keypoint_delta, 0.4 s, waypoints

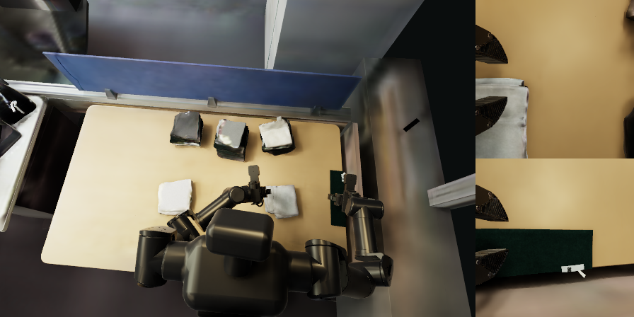R 520 1378 305, 5 94 34, 99 -1 -12, 35. L 143 1381 328, 26 94 23, 96 -28 4, 42. Camera 1424, 1 94 35, 100 -1 0

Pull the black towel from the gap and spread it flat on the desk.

R500500500496500500505500499 L499504499497500500505498501
